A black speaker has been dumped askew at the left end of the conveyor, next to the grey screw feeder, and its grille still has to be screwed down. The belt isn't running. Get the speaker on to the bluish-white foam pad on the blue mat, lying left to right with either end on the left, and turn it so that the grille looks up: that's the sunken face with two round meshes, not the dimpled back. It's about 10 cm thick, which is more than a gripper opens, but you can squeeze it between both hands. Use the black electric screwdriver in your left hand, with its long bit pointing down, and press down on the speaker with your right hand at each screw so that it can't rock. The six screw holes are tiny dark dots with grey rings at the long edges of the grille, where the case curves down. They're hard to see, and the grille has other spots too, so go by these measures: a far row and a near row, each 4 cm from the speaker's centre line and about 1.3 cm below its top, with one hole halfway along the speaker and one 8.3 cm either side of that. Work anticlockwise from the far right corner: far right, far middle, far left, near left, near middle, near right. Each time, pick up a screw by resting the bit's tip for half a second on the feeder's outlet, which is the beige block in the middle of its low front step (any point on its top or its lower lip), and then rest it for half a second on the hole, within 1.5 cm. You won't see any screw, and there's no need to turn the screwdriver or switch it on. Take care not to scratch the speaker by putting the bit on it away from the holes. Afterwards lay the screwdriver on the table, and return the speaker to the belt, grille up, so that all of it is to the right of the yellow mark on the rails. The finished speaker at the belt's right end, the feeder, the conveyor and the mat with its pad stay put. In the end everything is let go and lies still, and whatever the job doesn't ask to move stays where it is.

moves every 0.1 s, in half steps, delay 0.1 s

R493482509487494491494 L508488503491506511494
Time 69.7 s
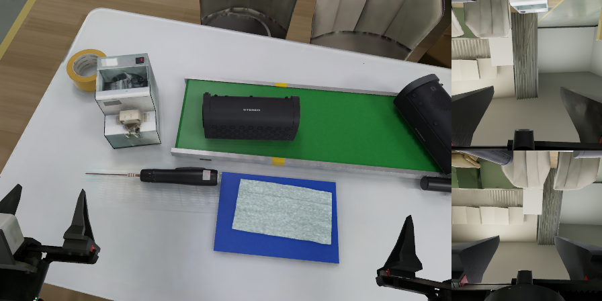C566 R572607272520511597402501520086 L440608285507512599400497508087

R488462517476488483494 L517476506482512522494
R483448528471482475491 L523466511479518529491
R484454532469478473494 L526472515477522529494
R484462540469476475491 L529476521475524529491
R485464544469476475494 L529478525477524529493
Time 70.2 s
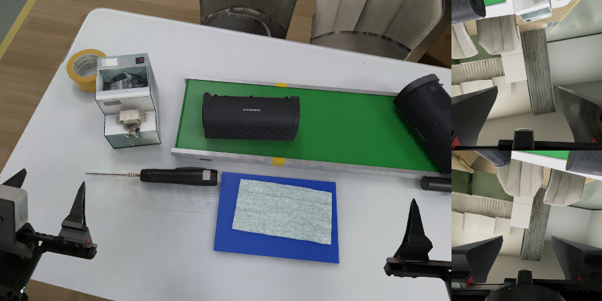C566 R569598277512528595402518507074 L444602287514528595403483520075

R488470552471476477491 L527480529477524529490
R488474556471474477493 L530484533477526527493
R487482562471470479490 L530488537479528527491
R487484566471470479493 L533492541479530525493
R488494568474468481491 L533496545478532523490
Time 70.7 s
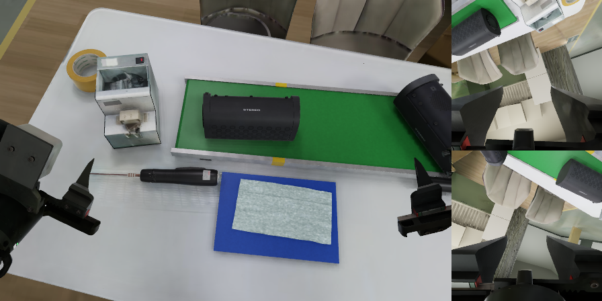C566 R567591291500549587408534481060 L450598296523549584414469541060

R488502570474468481494 L536500548478532523493
R488510570476468485491 L536508550478534521490
R488516570478468486494 L536514552478534519493
R487524566479468488491 L536522552480536516490
R487528566481468490494 L536528552479534514493
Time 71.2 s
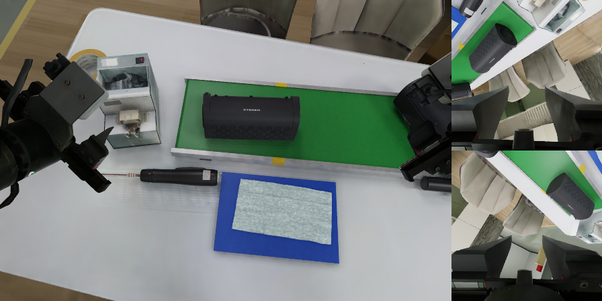C566 R566592309488566575420539453046 L457599309531567567433466566045

R487536562481468492492 L536534550481534512490
R485542560481468492495 L536538548481534510494
R484548556481468494492 L535544544481534508491
R484552554483470496494 L533546543483534506494
R486556550484470498492 L533552539482532504491
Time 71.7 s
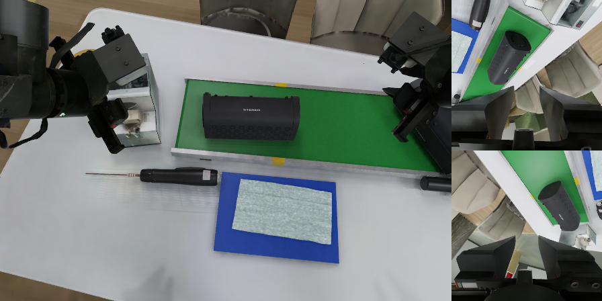C566 R563601324477576560437536431034 L464607322538579548454472584031

R485558548484470498495 L532554535482532504494
R483564542486470500493 L532558531484530502492
R482568536486472500495 L531562527484530500495
R482570532486472502493 L531564525484528498492
R481572530486472504495 L529566523484528498494
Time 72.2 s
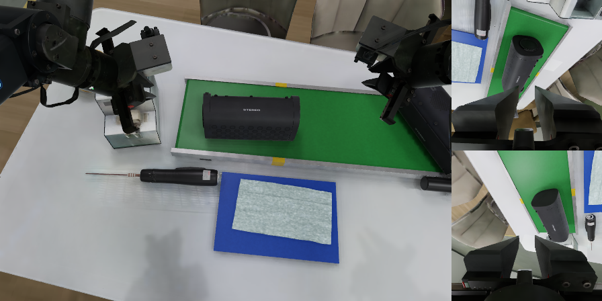C566 R561615336468583546454529416023 L469620332544585530474481594019

R481576524486472504494 L528568519484528498493
R480576520487472506500 L528568517483526496500
R479578514487474506493 L528570515485524494500
R477580511487474508495 L526570513485522494500
R479582506487474508495 L524572513487520493500
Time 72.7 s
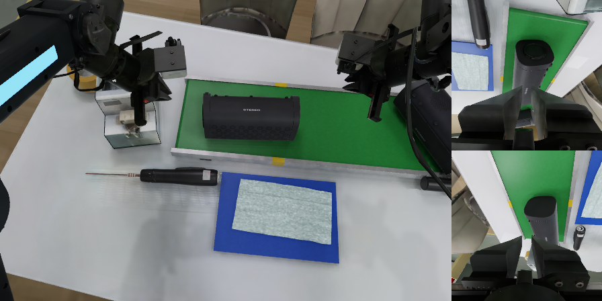C566 R559631343460586533472523407013 L474635339549586514491490599011

R478582502489476507500 L523572511487520493500
R483554496491484507500 L518546502489514495500
R483548494493486507500 L514542500489510495495
R483546494493486509500 L515540506491508495495
R483556492491486509500 L515550504491508495500
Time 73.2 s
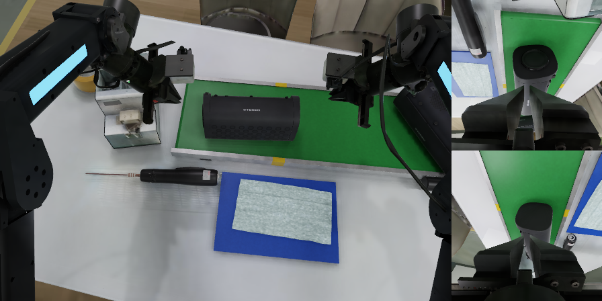C566 R556644345454586523485518403008 L476646344551586505500494600004

R486540487491490507500 L509536495491506495500
R487530489493492507492 L510526497493506495500
R487526491495492507492 L510524501493504495500
R487532489493494507500 L508530499492502497500
R488530487493494507500 L507528495492502497500
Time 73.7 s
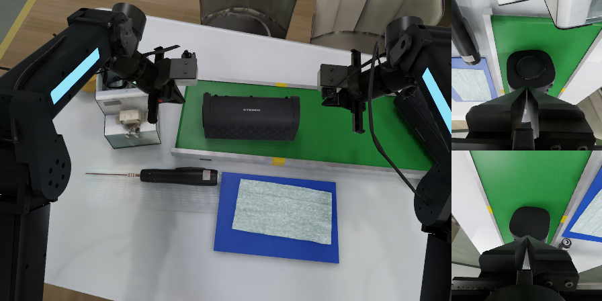C566 R555652345451585518492516402000 L477652347552586503503495600001

R489526489493494507500 L507524495494502497500
R489524489493494507500 L508522497494502497500
R488526487493496507500 L508522497494502497500
R488524487493496507500 L506524495492502497500
R489520489495496507500 L505520491492502497500
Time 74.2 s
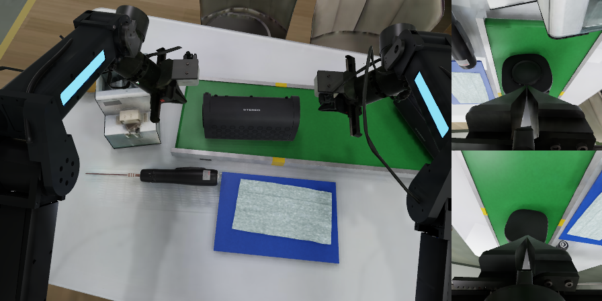C566 R554655345450585515495515401000 L478655350552586503503495600001

R491516489494498505500 L505516487492502497500
R493510489494500505500 L505512487494502497500
R493508491494500505500 L505512487494502497500
R493506493494500505500 L505512487494502497500
R493504493494500505500 L505512487494502497500
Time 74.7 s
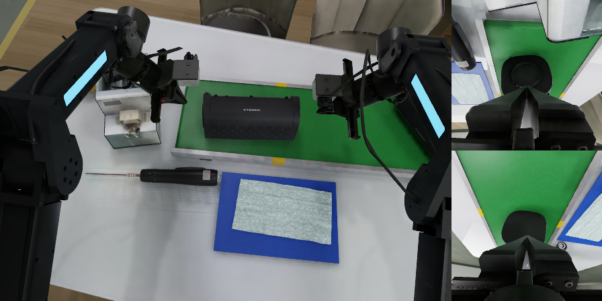C566 R553657344449585514496514401000 L478656350552586502503496600001

R493508489494500505500 L505512487494502497500
R493512489493500505500 L505512489494502497500
R493510491494500505500 L505510489496502496500
R495508491494500505500 L503504494
R493510489494500505500
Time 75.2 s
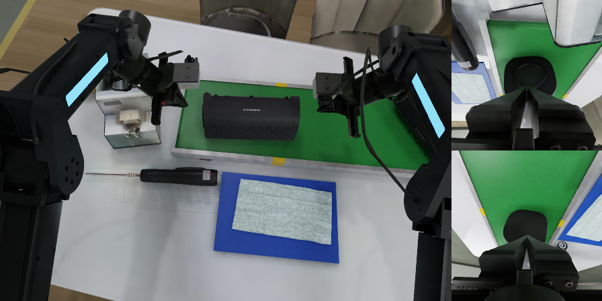C566 R553657345449585514496514401000 L478658348552585500504498600001

R493508491494500505500 L502496500
R493506493494500505500 L502496500
R495504493496500504500 L502496500
R495508489494500505500 L502496500
R493510491494500505500 L502496500
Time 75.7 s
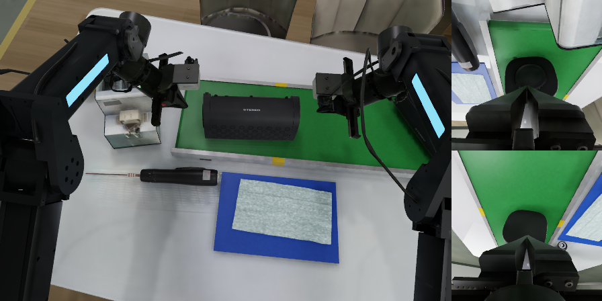C566 R553657344449585514496514401000 L478658348553585499504498600001

R493504495496500504500 L502496500
R493504493496500504500 L502496500
R495506493494500505500 L502496500
R495504493494500505500
R493506491494500505500
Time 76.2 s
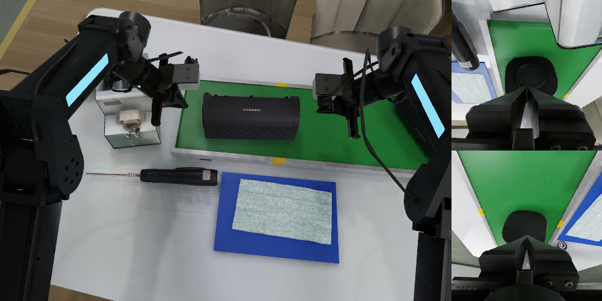C566 R553656345449585514496514401000 L478658348553585499504498600001

R493512489494500505500
R493510489494500505500
R493506493496500504500
R495504493496500504500
R495502494496500504500
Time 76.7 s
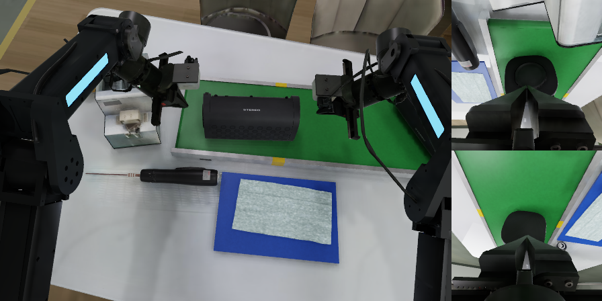C566 R553657344449585514496513401000 L478658348553585499504498600001

R493502495496500504500
R493502493496500504500
R493504491494500505500
R493504493494500505500
R495504493494500505500
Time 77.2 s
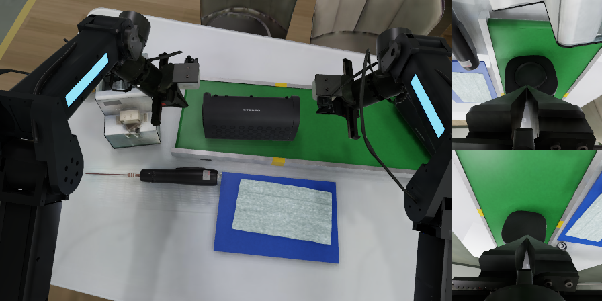C566 R553657344449585514496514401000 L478657348553585499504498600001

R495510489494500505500
R492512487493500505500
R493510491494500505500
R493504493496500504500
R493508491494500505500
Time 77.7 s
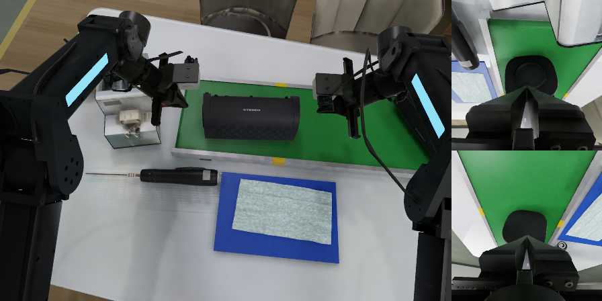C566 R553657344449585514496514401000 L478657348553585499504498600001

R495506493494500505500
R495504493496500504500
R493510489494500505500
R493508491494500505500
R493502495
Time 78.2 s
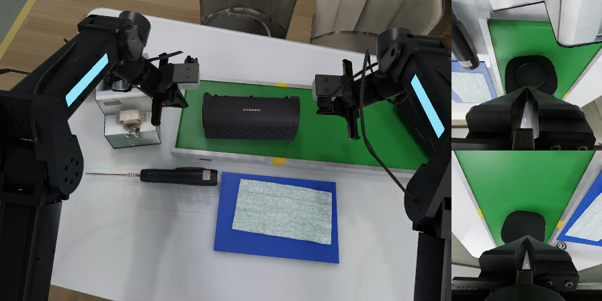C566 R553657344449585513496513401000 L478657348553585499504498600001

R493504495496500504500
R495506493494500505500
R495506491494500505500
R493508489494500505500
R493512489494500505500
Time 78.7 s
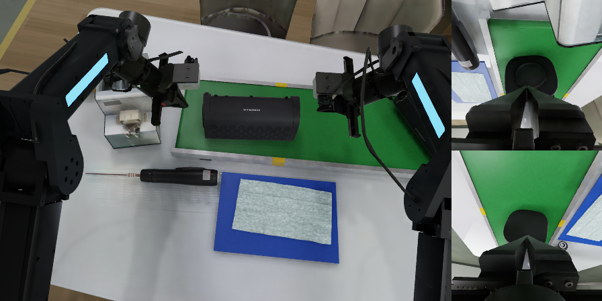C566 R553657344449585514496514401000 L478657348553585499504498600001

R493506493496500504500
R493502495
R493502493496500504500
R495502493496500504500
R487526495494500505500 L506524501
